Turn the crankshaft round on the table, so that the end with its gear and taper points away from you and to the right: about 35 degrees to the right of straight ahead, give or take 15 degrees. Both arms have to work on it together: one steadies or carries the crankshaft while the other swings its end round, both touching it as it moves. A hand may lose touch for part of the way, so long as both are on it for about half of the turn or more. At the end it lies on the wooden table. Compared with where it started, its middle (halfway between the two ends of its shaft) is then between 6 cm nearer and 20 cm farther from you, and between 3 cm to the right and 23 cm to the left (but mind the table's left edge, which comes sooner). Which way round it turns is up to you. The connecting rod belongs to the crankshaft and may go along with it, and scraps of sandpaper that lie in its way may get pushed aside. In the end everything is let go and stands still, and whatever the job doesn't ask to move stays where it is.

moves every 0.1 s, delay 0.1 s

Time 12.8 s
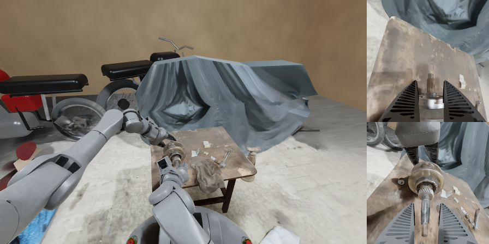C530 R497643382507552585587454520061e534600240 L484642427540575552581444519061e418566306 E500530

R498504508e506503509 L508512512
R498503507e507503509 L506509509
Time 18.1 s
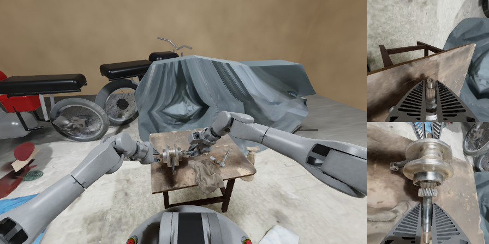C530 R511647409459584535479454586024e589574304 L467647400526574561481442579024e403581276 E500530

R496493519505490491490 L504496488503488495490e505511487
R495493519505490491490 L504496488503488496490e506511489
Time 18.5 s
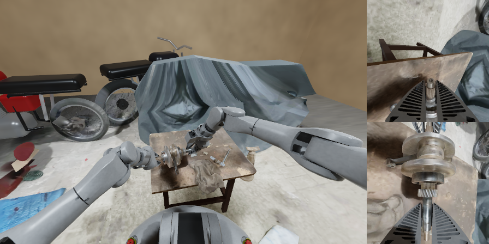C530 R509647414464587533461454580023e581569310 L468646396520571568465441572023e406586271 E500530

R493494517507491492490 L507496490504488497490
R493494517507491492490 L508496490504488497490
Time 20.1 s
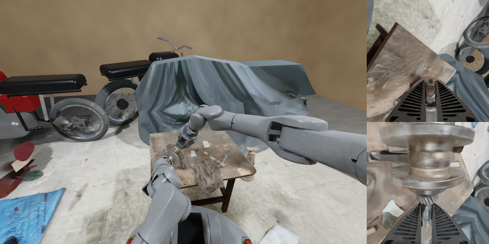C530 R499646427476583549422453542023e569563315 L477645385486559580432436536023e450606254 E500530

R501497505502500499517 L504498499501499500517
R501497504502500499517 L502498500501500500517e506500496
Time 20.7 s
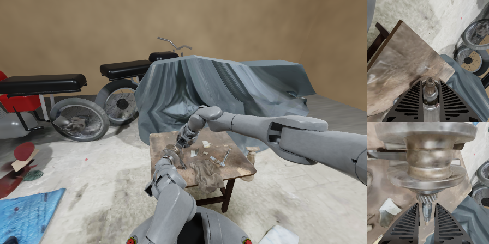C530 R499645428476582551421452539038e569563315 L478645385484558580431436534038e455607252 E500530

hold
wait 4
R503490494500500500516 L501493491501500500515
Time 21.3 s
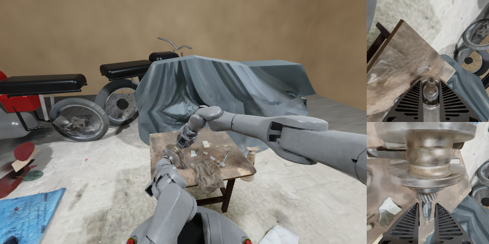C530 R499645428476582551421452539038e570563315 L478645385485558580431436534038e455607252 E500530

R505481488500500500516 L503486482500500500515
R512467482501501500508 L506479467500500500508
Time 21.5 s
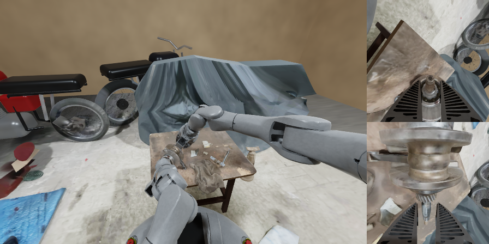C530 R499643426475582551421452539048e572563315 L479643383485558580431436534048e455607251 E500530

R516458476 L506471459e513500466
R513471485e526494496 L503484472e509500476
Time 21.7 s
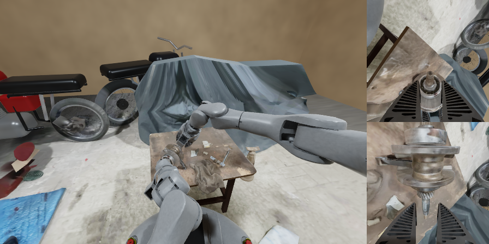C530 R500636421475582551421452538052e579562315 L479637377484557580432435533052e455607248 E500530

R511481491 L508493479
R506491494e508497499 L502495489e499500496
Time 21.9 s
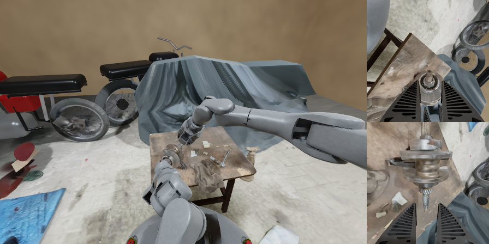C530 R502630419475582552421452538052e584561314 L481634372484558580431435533052e457607243 E500530

R507487492 L501492487e501500493
R505490494 L502494490
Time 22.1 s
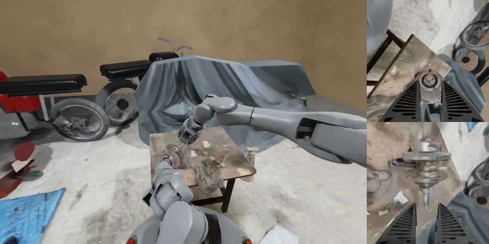C530 R503628417475582552421452538052e586560314 L481633369484558580431435533052e457607243 E500530

R503495499 L501499495
hold
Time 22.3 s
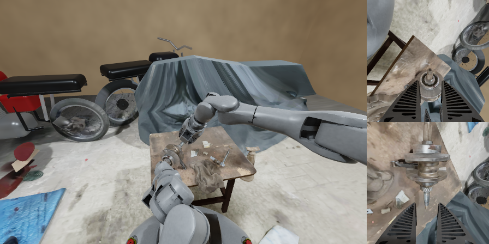C530 R504627417475582552421452538052e588559314 L481632368484558580431435533052e457607242 E500530

hold
hold
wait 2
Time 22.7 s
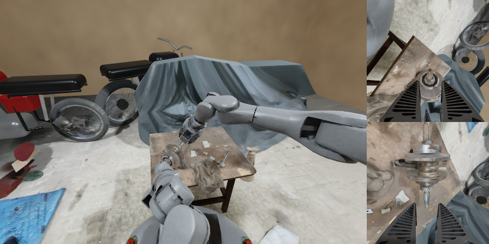C530 R504627417475582552421452538052e588559314 L481632368484558580431435533052e457607242 E500530

hold
hold
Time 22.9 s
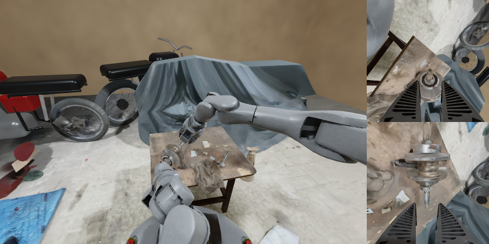C530 R504627417476582552421452539052e588559314 L481632368484558580431435533052e457607241 E500530

hold
hold
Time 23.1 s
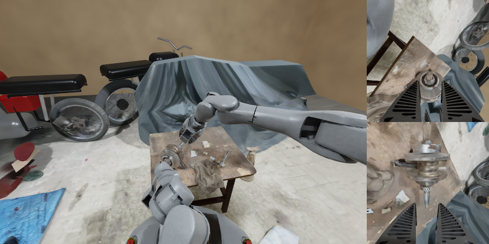C530 R504626417476582552421452539052e588559314 L481632368484558580431435533052e457607241 E500530

hold
hold
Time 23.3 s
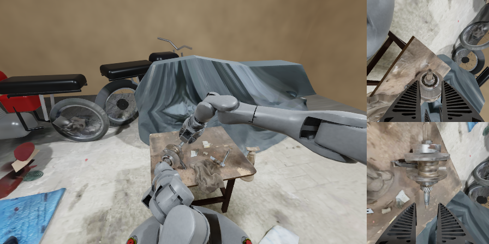C530 R504626417476582552421452539052e588559314 L481632368484558580431435533052e457607241 E500530

hold
hold
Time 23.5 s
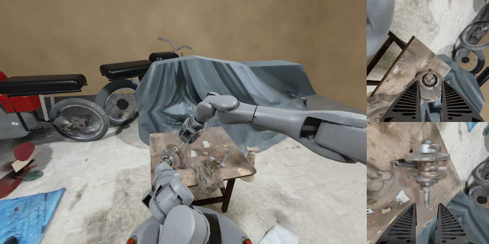C530 R504626417476582552421452539052e588559314 L481632368484558580431435533052e457607241 E500530

done
